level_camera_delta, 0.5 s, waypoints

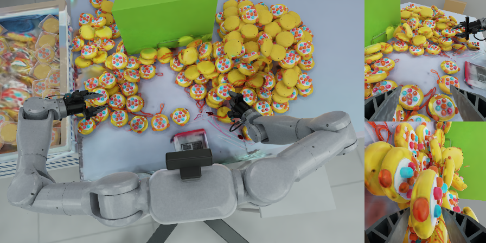R 207 1120 493, -44 38 82, -12 -92 36, 36. L -344 998 411, 80 47 38, 50 -15 -85, 60. Camera 1224, -1 95 31, 100 1 0

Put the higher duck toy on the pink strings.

R488471471500500500464 L500500500500500500501
